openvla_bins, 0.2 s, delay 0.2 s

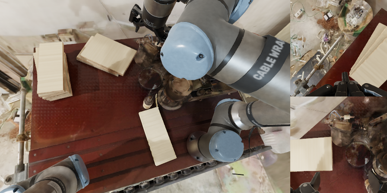R 11 -225 516, -14 7 99, 86 49 9, 88. L -522 -114 436, -30 36 88, 57 -67 47, 0. Camera 747, 11 -34 -93

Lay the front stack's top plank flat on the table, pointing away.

120 129 130 126 129 133 255 128 127 132 126 128 122 0
